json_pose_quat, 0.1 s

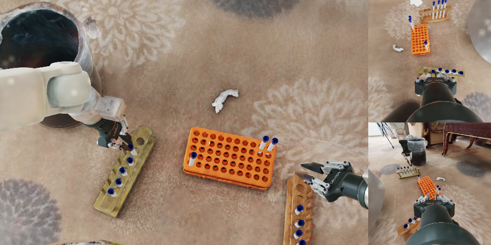R 452 -179 204, 27 65 -71, 93 -38 0, 24. L 407 232 129, 0 -34 -94, -100 0 0, 14. Camera 87 -15 1212, 36 12 -92, 31 -95 0
{"right": {"position": [0.452, -0.179, 0.204], "rotation": [0.213, -0.768, -0.515, -0.317], "gripper": 0.024}, "left": {"position": [0.407, 0.232, 0.129], "rotation": [0.119, 0.695, -0.698, 0.122], "gripper": 0.014}}

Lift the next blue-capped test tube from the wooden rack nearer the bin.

{"right": {"rotation": [0.213, -0.768, -0.514, -0.317], "gripper": 0.025}, "left": {"position": [0.407, 0.232, 0.164], "rotation": [0.120, 0.695, -0.698, 0.123], "gripper": 0.000}}
